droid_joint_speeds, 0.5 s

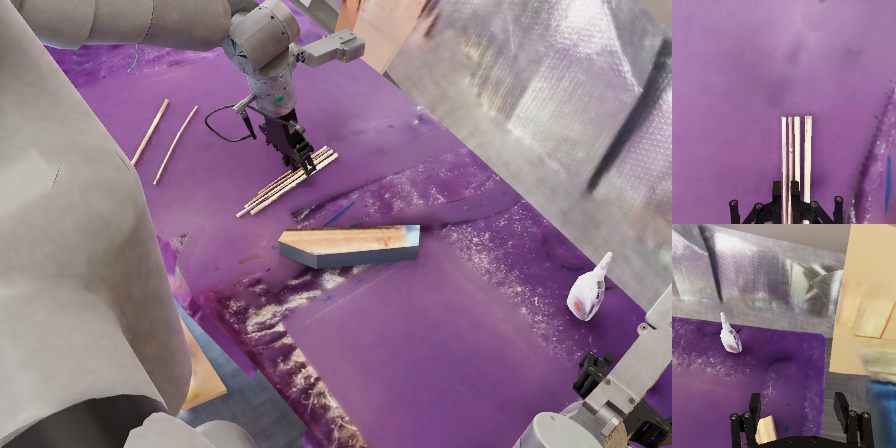R joints -13 7 -2 -106 5 38 7, 457 -223 211, 80 12 -59, 14 -99 -2, 70. L joints -37 37 59 -47 -85 49 19, 454 359 24, 15 2 -99, 13 -99 0, 8. Camera 10 -340 940, 37 49 -79, 80 -60 0

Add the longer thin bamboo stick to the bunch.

[0.00, 0.00, 0.00, 0.00, 0.00, 0.00, 0.00, 0.00, 0.36, 0.38, -0.28, -0.49, -0.43, -0.11, 0.40, 0.87]
